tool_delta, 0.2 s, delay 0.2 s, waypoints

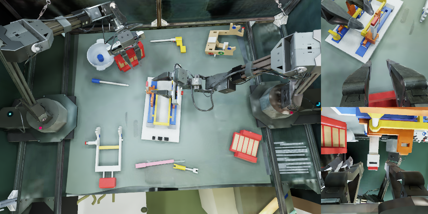R -33 753 287, -97 22 8, -7 5 -100, 37. L -104 746 370, 35 67 -65, -88 0 -48, 25. Camera 861, -1 97 26, 100 1 0

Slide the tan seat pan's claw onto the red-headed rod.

R496466485506520497494 L500500500501500500501
